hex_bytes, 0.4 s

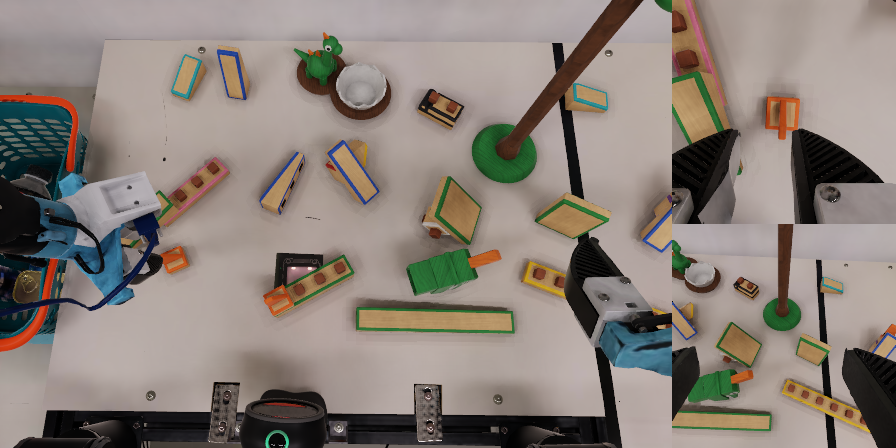R 259 374 82, -2 65 76, 100 -1 3, 94. L -258 612 146, 23 97 12, 48 0 -88, 33. Camera 690, 0 96 28, 100 0 0

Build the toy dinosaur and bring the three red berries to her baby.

80080080080080080000080C8478217E97FA85FA7C
